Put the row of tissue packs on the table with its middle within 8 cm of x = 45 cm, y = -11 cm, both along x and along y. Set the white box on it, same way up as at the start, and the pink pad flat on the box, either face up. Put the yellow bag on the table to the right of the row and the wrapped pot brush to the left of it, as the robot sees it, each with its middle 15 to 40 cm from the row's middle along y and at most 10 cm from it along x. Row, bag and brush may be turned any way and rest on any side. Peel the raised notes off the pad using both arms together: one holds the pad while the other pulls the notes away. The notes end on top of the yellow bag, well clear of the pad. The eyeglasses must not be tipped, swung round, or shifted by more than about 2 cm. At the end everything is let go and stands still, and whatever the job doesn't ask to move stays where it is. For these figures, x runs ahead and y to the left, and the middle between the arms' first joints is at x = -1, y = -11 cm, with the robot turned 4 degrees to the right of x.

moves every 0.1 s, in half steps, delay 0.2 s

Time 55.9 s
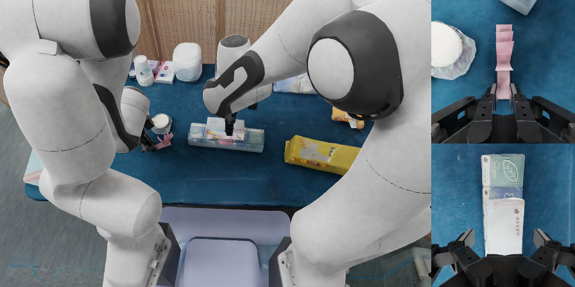C555 R507691396501600500487500401085e551553317 L437712388532594514541499409016e442554334

R503502497
R503502497
R503504497
R503504497
R503480497499502501500 L500478500
R503456497 L500454500
R509438498495514507485 L501426501
R516424491491524511485 L506404500
R524426484486536515487 L521396503506500497490
R529434482485542516500 L534394499507504496490
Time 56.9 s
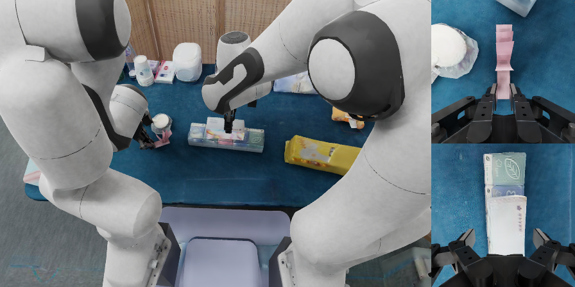C555 R506688398499600500484500401077e551553316 L436707388530595511540498408016e439552327

R531446481483548517500 L555410502507510496490
R531454481483550520500 L572428503504514496490
R530458479482552522500 L586448503502520496490
R530458479482552522500 L592462507499522499490
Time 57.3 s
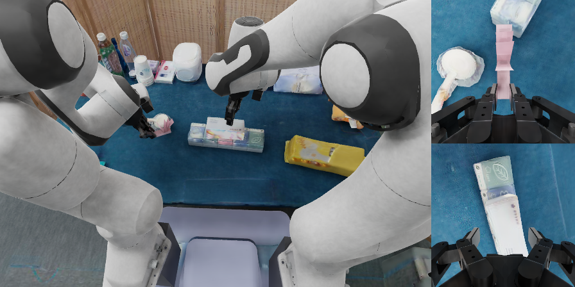C555 R509681398492600496467493406070e553551312 L439694390530595512538500408016e431548310

R528456478482552522500 L593472508497524500490
R527454476482552522500 L596474511497524500490
R526454475482552522500 L600470518497526500490
R524454473483552523500 L601468523496526498490
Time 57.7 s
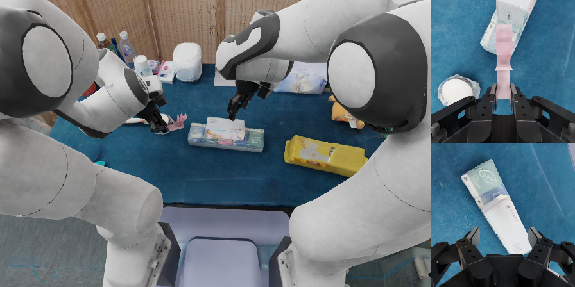C555 R513677398479597491443480420070e555550309 L453686390533594511527501404016e431548301

R526454472483552523500 L602466524496526498490
R524454470483552523500 L602466524496524498490
R524454470483552523500 L604468523496524498490
R523454472484552525500 L604472523496526498490
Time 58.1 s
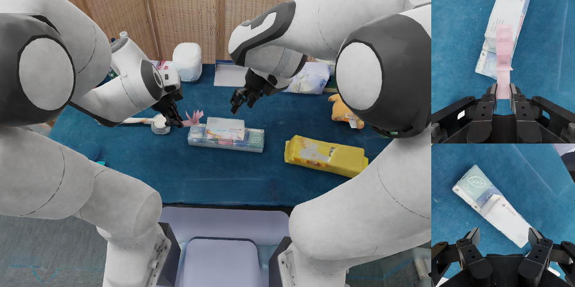C555 R516672398467594491427468440070e557549306 L466681392534594507515502401016e432548300

R522454470484552525500 L604474523494526500490
R522454470484552525500 L602478524494526503490
R520452471484552525500 L595488525494524503490
R520452471486552526500 L591496524494522503490
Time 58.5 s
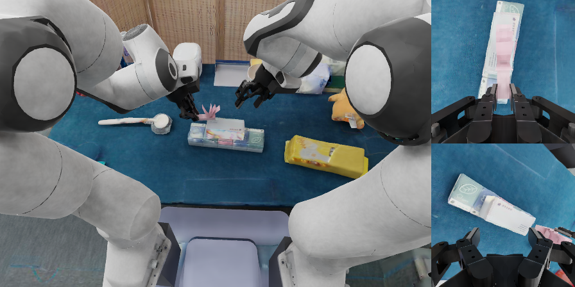C555 R519668398456590494417457464070e559549302 L480675394535594503503503400016e434548301

R517452471486550526500 L578514521493518501490
R517454471486550526500 L568526519491516502490
R506466473489544523500 L556538517491512502490
R496480474490536522500 L546544515493510501490
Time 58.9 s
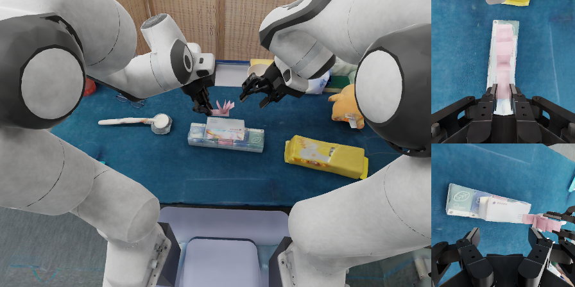C555 R523664398447585500416448489070e560548298 L490671396535594501494503400016e436547304

R484494476493524517500 L537544515494508500490
R481506479497516511500 L532542515496506498490
R481508485500512508500 L530540516497506497490
R477510489501508507500 L529540514497506497490
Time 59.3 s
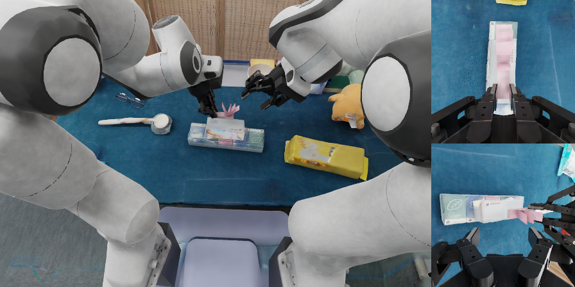C555 R523663397442581504419441505070e561548295 L493675396533594498490501400016e439548308

R478506490501506504500 L529532514499504496490
R479508492501504504500 L529532514499504496490
R479512495 L529532514499504496490
R479512495 L528530513497504494490
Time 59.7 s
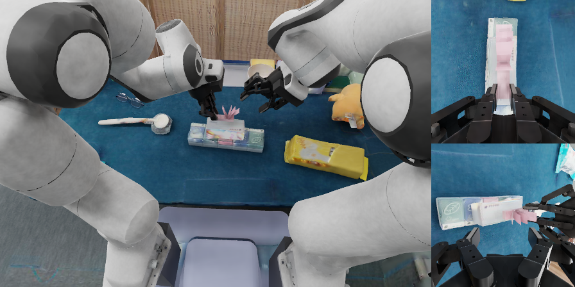C555 R522665396440580506421440509070e561548295 L494678396532595497489500401016e441548312

R479514495 L528526513499504496490
R479516495 L528522513
R480514496 L528520513
R483510496 L528518513
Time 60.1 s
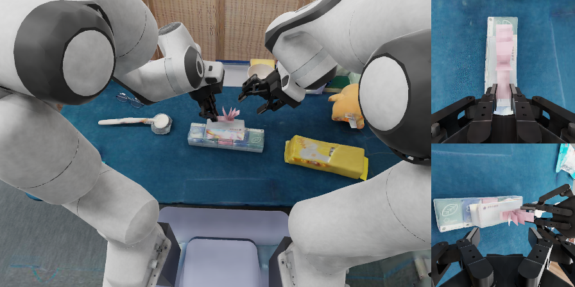C555 R520666396440580506421440510070e560548296 L494680396532595497489500401016e442548313

R486506496 L528518513
R489502497504500504500 L528518513
R489500497505500503500 L528518513
R492500494505500503500 L523518511
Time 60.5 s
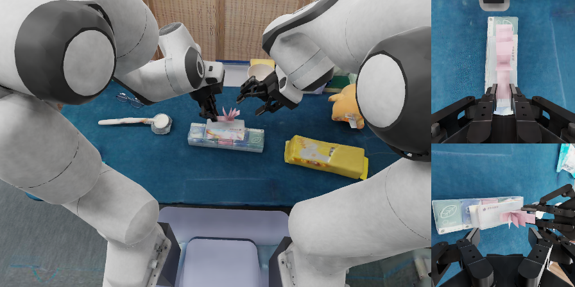C555 R519667396440580506421440511070e560548297 L494680397533595497489501401016e442548313

R493500495 L515518508
R495500494 L507514505
R496500493 L500506503
R496500493
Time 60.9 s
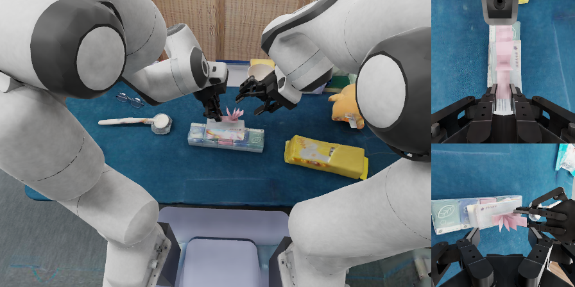C555 R518667396440580506421440512070e560548297 L497682398534594496487500401016e444549316

R496500493 L496494498
R496500493 L496492496
R496500493 L496494496
R496500493 L496494496
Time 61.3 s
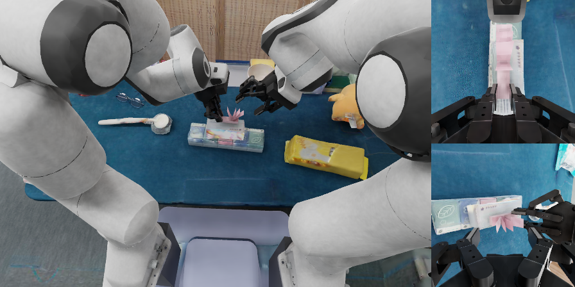C555 R518667396440580507421439512070e560548297 L498683399533594496487500401016e445549318

R497498494 L496494496
R499496496 L496494496
R500494497 L496494496
R501494499 L496494496
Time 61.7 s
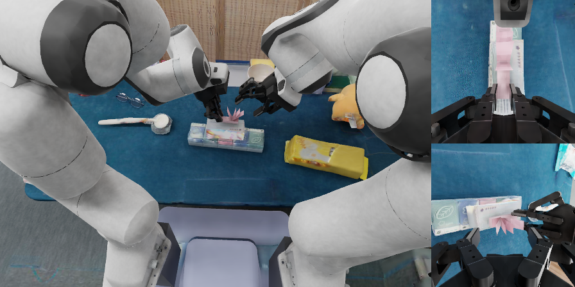C555 R518668396439579507422439510070e560548297 L498683399533594496487500401016e445549318

R501494499 L496494496
R501494499 L496494496
R501494499 L496494496
R501494499 L495494494
R501494499 L495496494
R501496499 L495498494
L493500493
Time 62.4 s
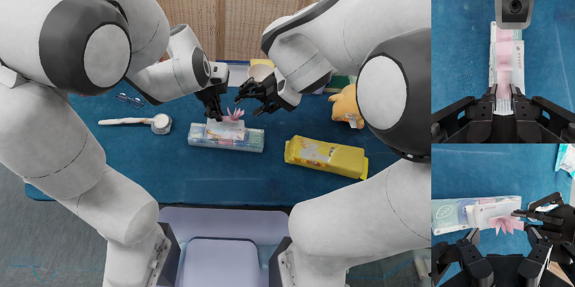C555 R518668396439579507422439510070e560548297 L498683399534594496487500401016e445549318

L493500493
L493500493
L493500493
L493500493
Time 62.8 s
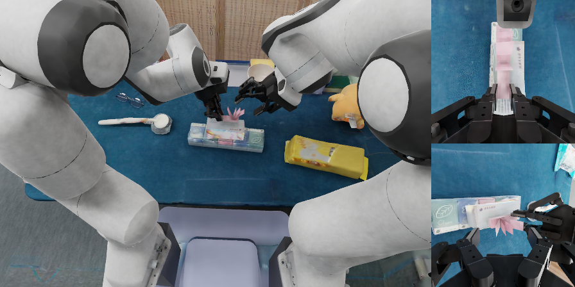C555 R518667395439579508422438510070e560548296 L498682399534594496488501401016e445549318

R496512501 L493502493
R490522504 L493500493
R483532505 L495500494
R478542509 L496500498
R477550510
R475554514
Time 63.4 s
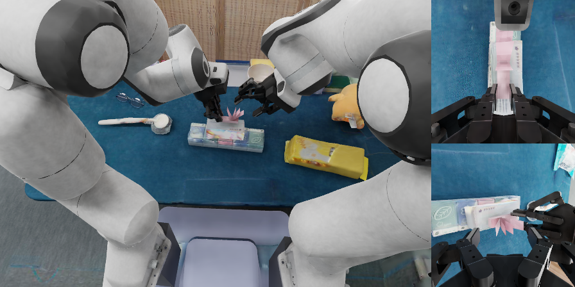C555 R517668395438578509422438510070e560548296 L498682398534594496488500401016e445549317

R481546514497496497460
R486534515499496499460
R489522518499498499460
R492514521500498500460
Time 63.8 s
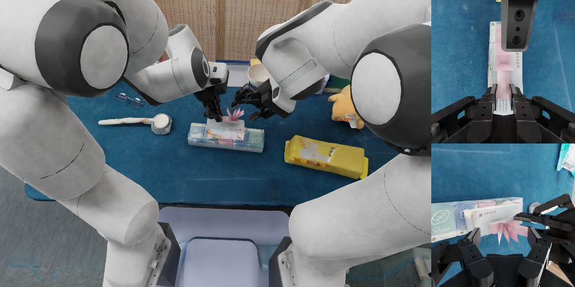C555 R515673394439579508422438510060e559548300 L498682398534594496488500401016e445549317

R490512519500498500464
R490512519500498500474
R492514518500498500489
R492514518
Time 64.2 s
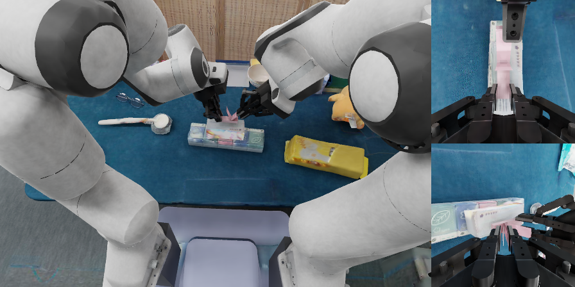C555 R515674394439579508422438510007e559548300 L497682398534594496488500401016e445549317

R492514518
R492514518
R492514518
R492514518
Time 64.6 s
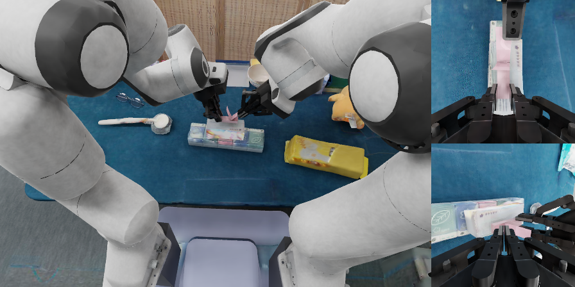C555 R515674394439579508422438510002e559548300 L497682398534594496488500401016e445549317

R494512514
R497508508
R505496503
R514482498
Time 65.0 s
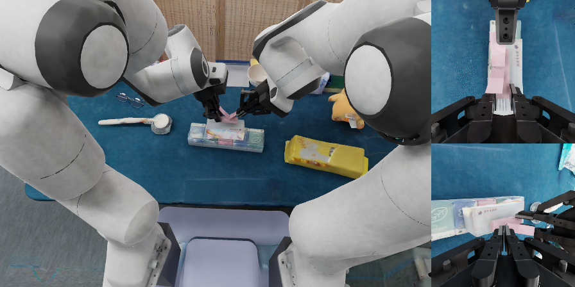C555 R514675396439579508422438510002e558549303 L497682398534594496488500401016e445549317

R523470496
R532460493
R550442487
R565426480
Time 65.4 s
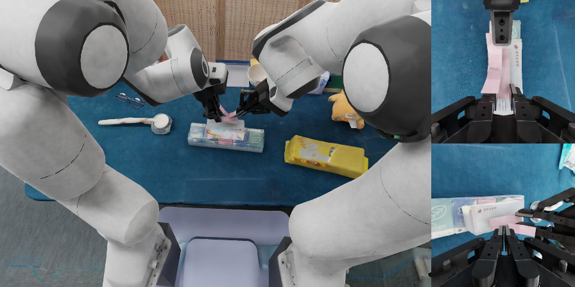C555 R514675397439579508422438510002e558549304 L497682398534594496488500401016e445549317

R582432469497502500498
R596446460494504500498
R604472448493506498498
R605494438492506497498
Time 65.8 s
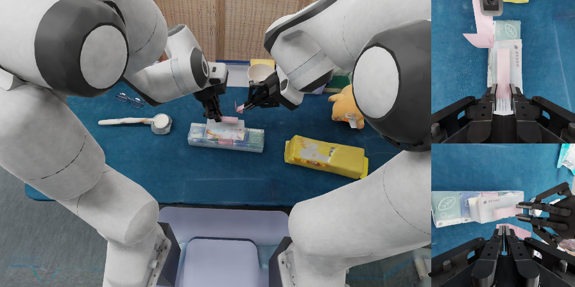C555 R522668399439578510422438508002e560548299 L497682398534594496488500401016e445549317

R604506436492506497498
R601510436495504497498
R598508439495504497498
R598506439
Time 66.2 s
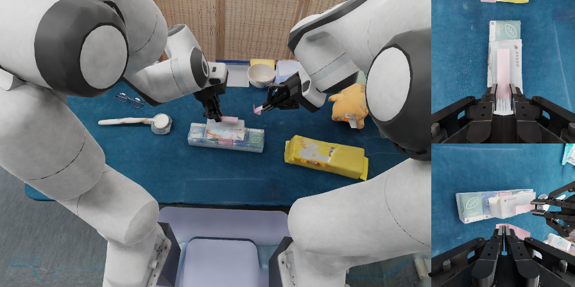C555 R536668396440579511422439513002e563548295 L497682398534594496488500401016e445549317

R597504440496502498498
R597504440497502500498
R596504439497502500498
R593506439497502500498
